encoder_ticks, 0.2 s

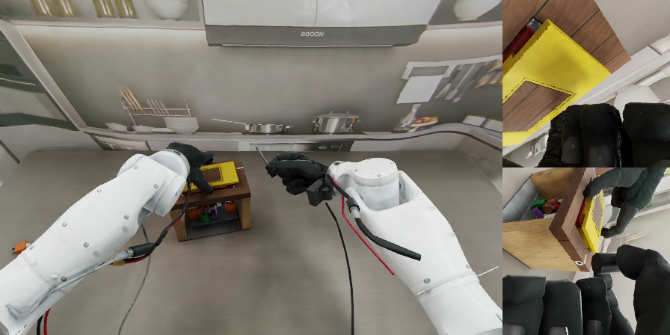R joints 123 68 -117 -70 19 23 31, 581 -45 227, 6 97 23, -61 -15 78, 13, tips -14 -136 175, -15 -163 174, -15 -132 119, 0 -126 108, 13 -127 98. L joints 52 -62 -45 -86 72 13 -42, 602 135 167, 11 -30 -95, 98 21 5, 71, tips -37 109 193, -34 198 191, -9 142 118, 2 139 106, 16 129 87. Camera 96 -6 694, 72 1 -69, 3 -100 1
3452,2817,717,1248,2260,2313,2396,13,-14,-136,175,-15,-163,174,-15,-132,119,0,-126,108,13,-127,98,2639,1344,1541,1074,2867,2197,1574,71,-37,109,193,-34,198,191,-9,142,118,2,139,106,16,129,87

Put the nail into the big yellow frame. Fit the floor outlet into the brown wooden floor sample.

3452,2817,717,1248,2260,2313,2396,0,-14,-136,175,-15,-163,174,-15,-132,119,0,-126,108,13,-127,98,2639,1344,1541,1073,2867,2198,1574,85,-39,108,193,-37,200,191,-9,142,118,2,139,106,16,129,87
